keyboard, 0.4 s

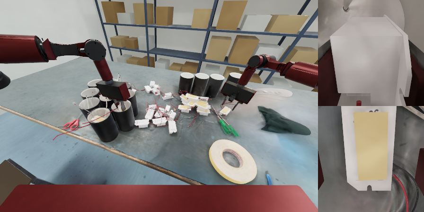R 469 480 541, -6 100 -5, -65 0 76, 62. L -201 396 427, 15 98 -8, 87 -17 -47, 27. Base. Head 0 42. Camera 548, 0 67 74, 100 -1 0

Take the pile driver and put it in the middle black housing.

R> d8 f16 w4 L> f2 z12
